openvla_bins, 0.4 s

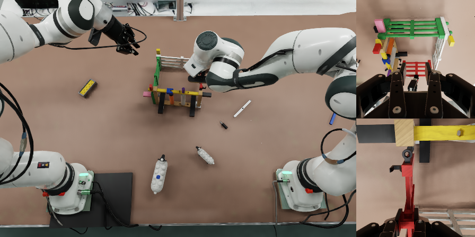R 120 -228 1047, 7 9 99, -99 -8 8, 22. L -184 -303 931, 52 35 78, 11 -93 34, 36. Camera 1055, 0 -34 -94

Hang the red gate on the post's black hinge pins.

128 129 130 128 128 128 0 128 128 128 128 128 128 103
